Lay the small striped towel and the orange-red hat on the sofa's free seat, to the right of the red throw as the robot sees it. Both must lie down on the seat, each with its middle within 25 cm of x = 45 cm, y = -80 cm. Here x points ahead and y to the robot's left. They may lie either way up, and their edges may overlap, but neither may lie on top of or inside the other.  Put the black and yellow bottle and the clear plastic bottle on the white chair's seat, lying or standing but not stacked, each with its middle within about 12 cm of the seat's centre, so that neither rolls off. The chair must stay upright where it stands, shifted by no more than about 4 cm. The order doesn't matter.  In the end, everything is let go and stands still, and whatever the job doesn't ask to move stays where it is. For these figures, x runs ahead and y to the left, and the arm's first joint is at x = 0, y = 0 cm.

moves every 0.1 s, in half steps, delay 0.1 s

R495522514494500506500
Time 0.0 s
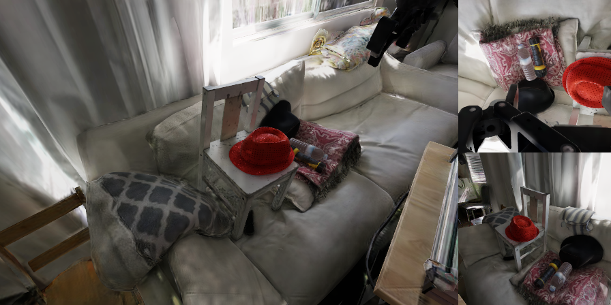C542 R583551380509595529418524448084e673468292

R490542527489498513500
R479580551479496525500
R472608570470496534500
R467632584464494540500
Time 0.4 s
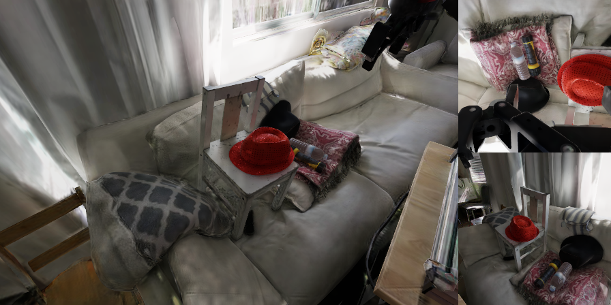C542 R581558385499597524417513446084e671465297

R464642592461494542500
R462648598461494542500
R458650601460494540500
R456652605462494540500
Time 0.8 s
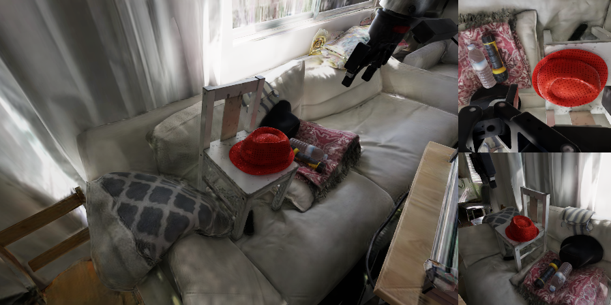C542 R577578396475597502419480444084e660459317

R457646611466494536500
R464608598481496523500e332516636
R462614606481494525500e308542632
R456620605476492530500
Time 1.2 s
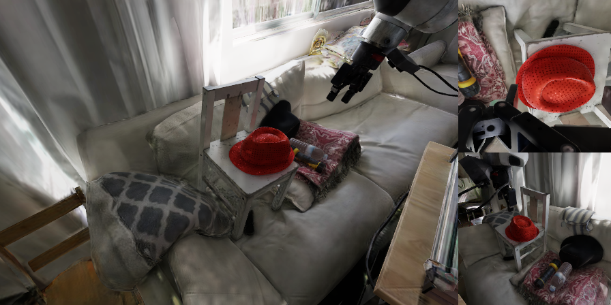C542 R574594405460591488424460448084e644459338

R451634613470492538500
R456648627470492540500
R456662629468490542500
R454670625467490544500
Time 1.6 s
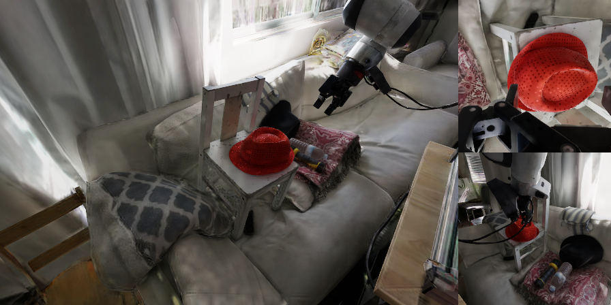C542 R568612419442577472437436456084e620473360

R438664602465490546500
R425656579465492548500
R423620547470492540500
R425584523478494533500
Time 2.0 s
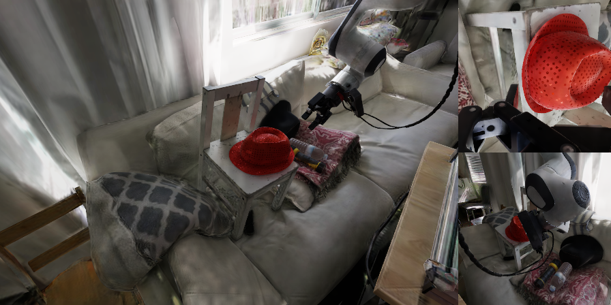C542 R561634428429557458453418468084e610497383

R443542516487496523500e509586550
R459510519495498514500e512544525
R475490522499500510500
R487482523500500508500
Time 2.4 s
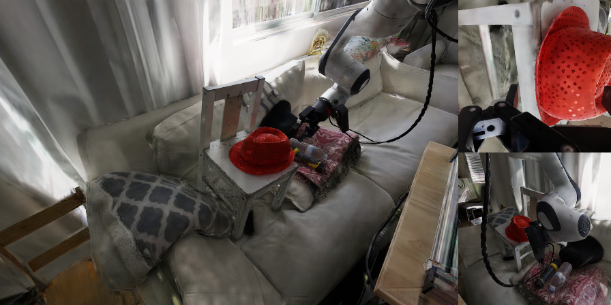C542 R555642428426549454460413471084e609510390

R493484518498502506500
R495486512498502506500
R494488508
R494488508
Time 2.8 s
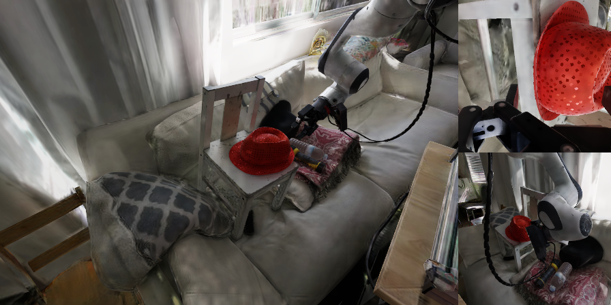C542 R555641429426549454460413471084e610511391

R494488508
R494488508
R496490508
R496492508
R498496504
hold
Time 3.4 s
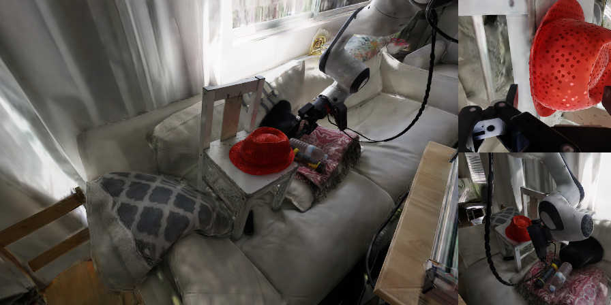C542 R555639431424547454462412472084e611511391

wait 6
R484506493504498500500
R471510488506498500500
R465512484508496500500
R469514488510498497500
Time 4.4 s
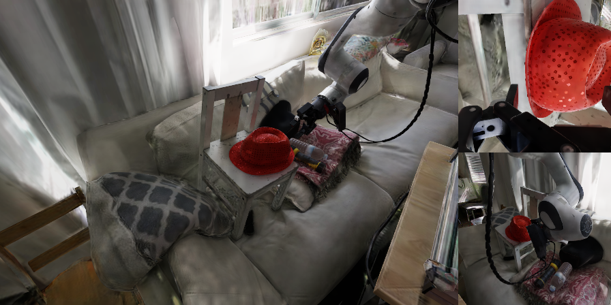C542 R553639429424546454463411472084e611511391

R473518490510498497500
R480520493508500498500
R484520495508502498500
R490520499506502498500
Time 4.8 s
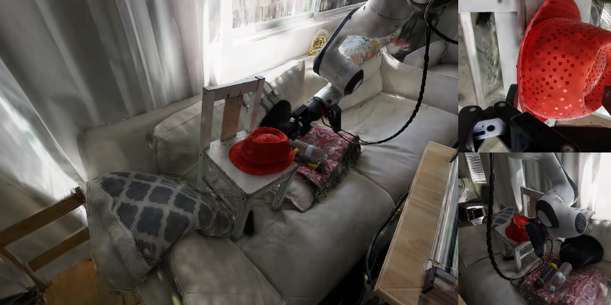C542 R548640427425546453464412470084e609511390

R492520498506502498500
R492520498506502498500
R490522499508502498500
R488522497508502498500
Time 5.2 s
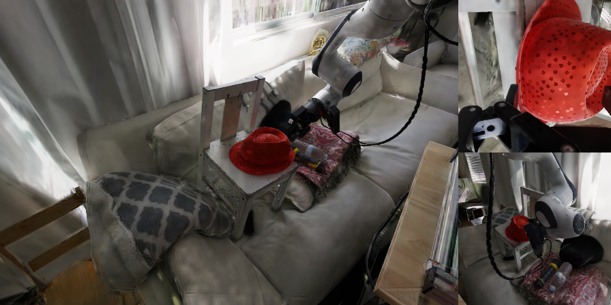C542 R547641426425546453464411471084e608511390

R490520499508500498500
R494518500508500496500
R496516502508500496500
R498516504508502498500
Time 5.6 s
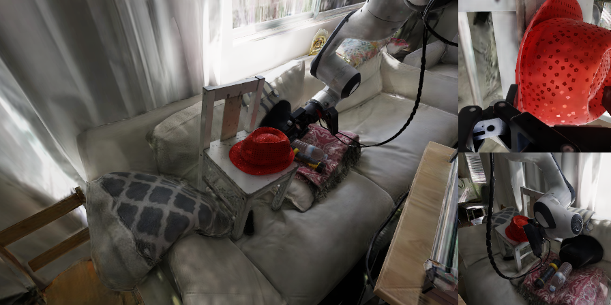C542 R546641425425546453464412470084e608512390

R498514504506502498500
R500514504506502498500
R500514504506502498500
R500514504506502498500
R500514504506502498500
R500514504506500498500
R500512504506500498500
R498512504506500498500
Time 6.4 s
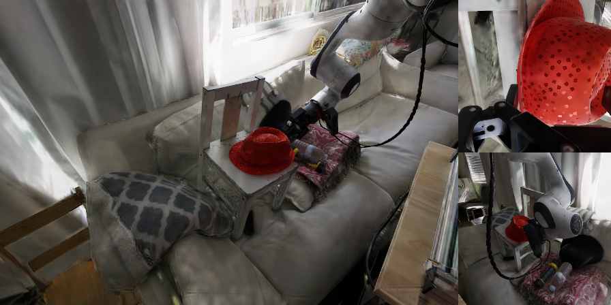C542 R546642425425547453464412470084e607512390

R498510504506500498500
R498510504506500498500
R498510502
R498510502
R498510502
R498508502
R498508502
R498508502
R500506502
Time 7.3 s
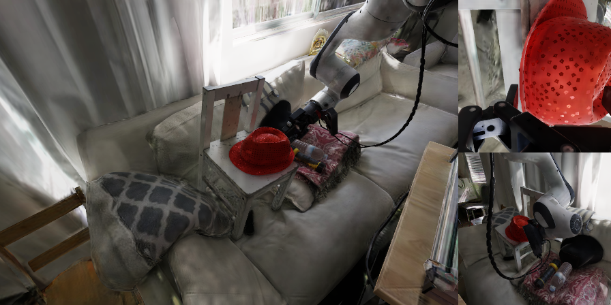C542 R545642426425548454463412469084e607512390

R500506502
R500506502
R500506502
R500506502
R500504500
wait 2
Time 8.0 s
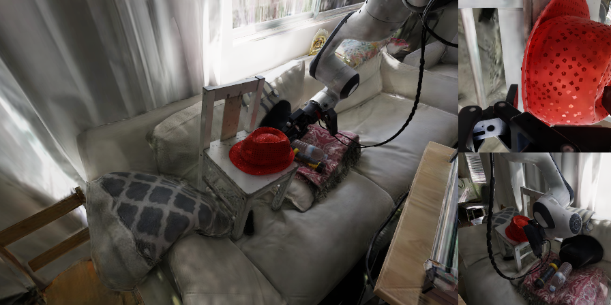C542 R545643426425548454463413468084e607512390

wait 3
R500502498
R498504496
R496506494
R494508492
R492508493
R490506493
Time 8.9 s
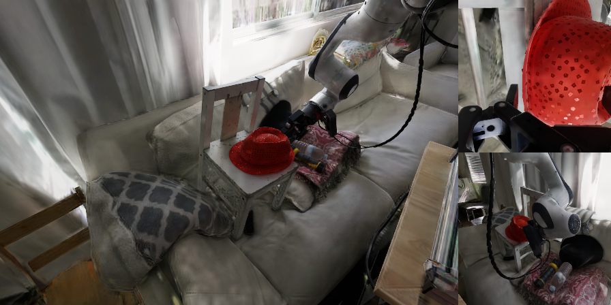C542 R544644425425549455463413468084e606513389

R490506493
R488506493
R490504495
R494502496
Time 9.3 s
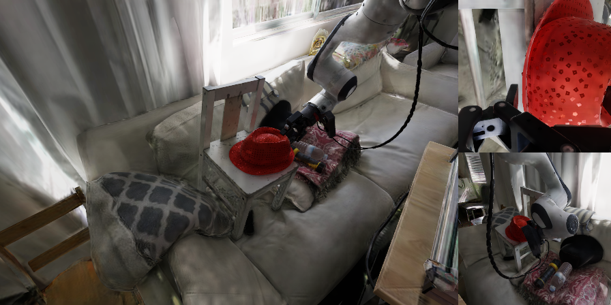C542 R543645424426549455463413468084e605513389

R496500498
hold
hold
R496500500500502500479
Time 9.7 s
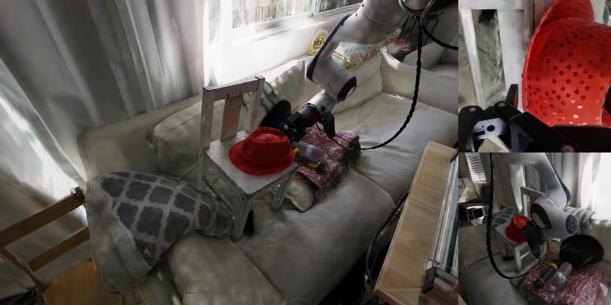C542 R543645424426549455463413468084e605513389

R498500500500502500479
R498500500500500500482
R498500500500500500483
R498500500500500500484
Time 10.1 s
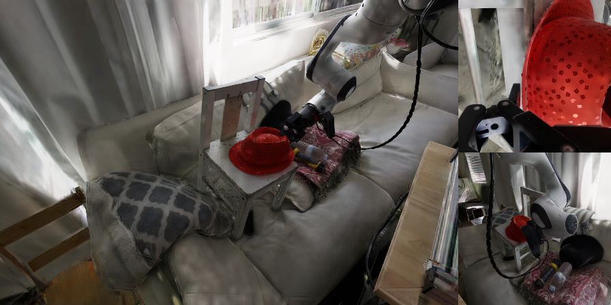C542 R543645424425549455463413467080e606511388

R498500500500500500484
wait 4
R518456507
R537410512
R565376522500506496490
R594350526499512490490
R583374513497510490490
R597384510497520482490
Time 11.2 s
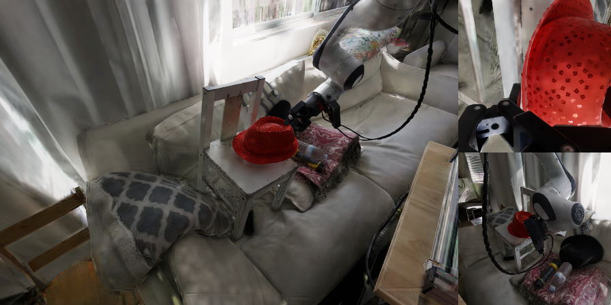C542 R550631432425552460459415466079e609502386

R611398511496528474490
R615414511496532470490
R611416509498530472490
R598420504498528474490e552404435
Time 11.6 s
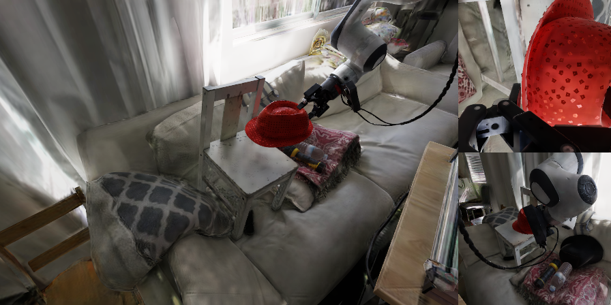C542 R564621438426561472445421472079e615489380

R572434494497520480490e543424445
R570440496497520482490
R576444505497522480490
R589446515497526478490
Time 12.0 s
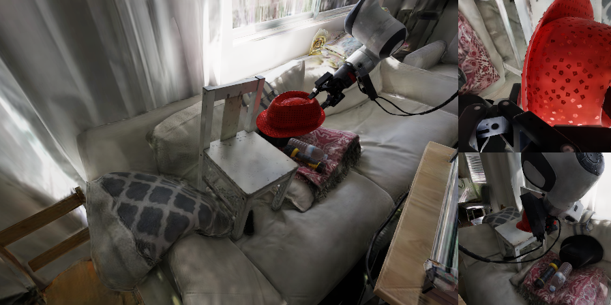C542 R573615442430568481436427477079e620481375

R570452506495520484490
R569454510495526484490
R571458514495532484490
R561468508493528486490
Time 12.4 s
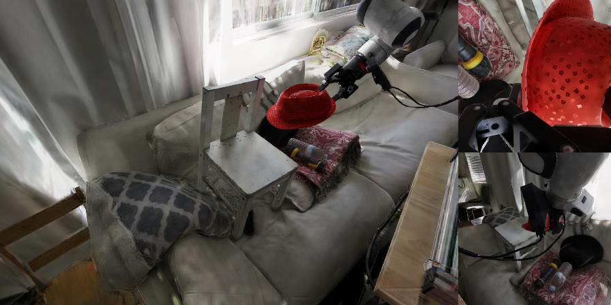C542 R583610447434574490427433485079e623476371

R559470508491534489490
R557472511489542491490
R561476518489550491490
R560476524492554493490
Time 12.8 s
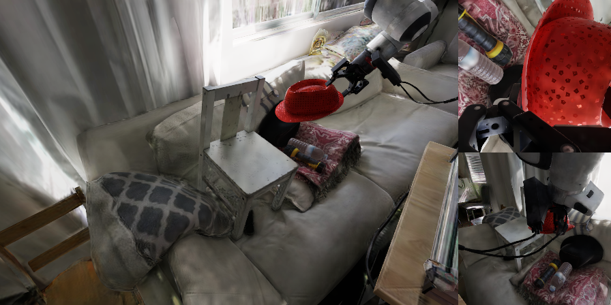C542 R594608453440580502420440503079e626473368

R558478529492558494490
R556480531492558496490
R556484533492558496490
R556486537492558496490
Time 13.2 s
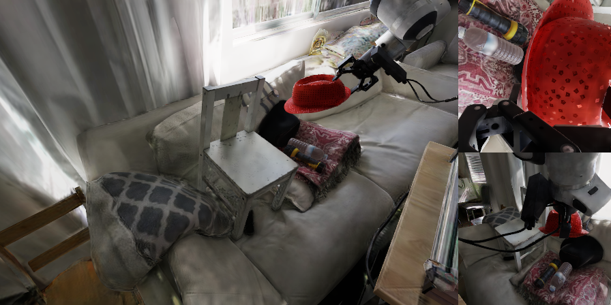C542 R603608461447583517421444526079e626472366

R556488539494560496490
R556490539494560496490
R554496539494560496490
R555504541492558496490
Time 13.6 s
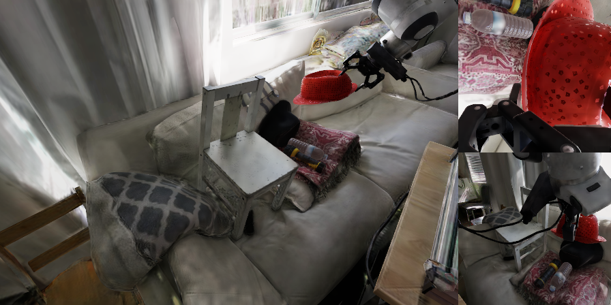C542 R611607468457585530430447549079e625472366

R555512543492558494490
R555518549494558494490
R555526555494558494490e468534532
R556532561496558494490e464544540
